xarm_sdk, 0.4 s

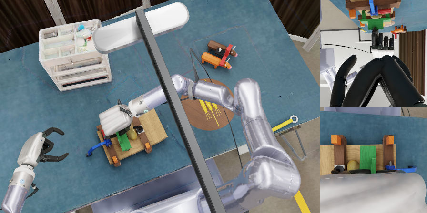R 336 84 103, -35 2 -94, -5 100 4, 7, tips -11 100 105, -30 105 137, -31 74 86, -43 74 67, -58 71 57. L 338 254 194, -5 -94 -34, 100 -7 3, 61, tips 25 86 129, 45 134 145, 34 77 77, 47 83 63, 62 81 51. Camera -24 59 1262, 33 -12 -94, -35 -94 0
right.set_servo_cartesian([336.3, 83.9, 103.2, 177.3, -20.1, -176.0])
right.set_gripper_position(65)
right.move_thumb(-10.6, 99.7, 104.8)
right.move_index(-30.1, 105.0, 136.7)
right.move_middle(-31.2, 74.1, 86.2)
right.move_ring(-42.6, 74.2, 67.1)
right.move_little(-58.4, 71.2, 57.1)
left.set_servo_cartesian([338.2, 253.8, 194.2, 174.8, 70.2, 81.3])
left.set_gripper_position(555)
left.move_thumb(25.0, 86.4, 129.0)
left.move_index(44.6, 133.8, 145.2)
left.move_middle(33.7, 76.9, 77.0)
left.move_ring(46.7, 83.5, 62.6)
left.move_little(61.6, 80.7, 51.3)

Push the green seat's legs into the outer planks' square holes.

right.set_servo_cartesian([337.1, 84.4, 95.1, 179.3, -20.1, -175.4])
right.set_gripper_position(0)
right.move_thumb(-10.8, 99.5, 105.5)
right.move_index(-30.2, 105.5, 136.9)
right.move_middle(-31.2, 74.1, 86.0)
left.set_servo_cartesian([338.2, 254.0, 194.0, 174.7, 70.1, 81.2])
left.set_gripper_position(609)
left.move_thumb(24.7, 87.0, 128.4)
left.move_index(44.6, 133.6, 145.2)
